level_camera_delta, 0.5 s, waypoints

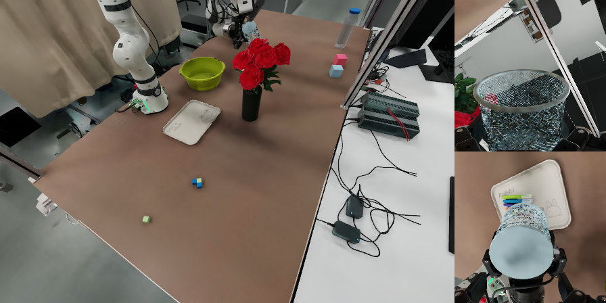R 92 454 1228, 12 84 52, -58 49 -65, 89. L 136 511 1233, 64 -21 -74, 58 -49 64, 87. Camera 765, -2 81 58, 100 2 0

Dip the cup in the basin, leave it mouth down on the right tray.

R519531510501500501500 L500501499499500500461
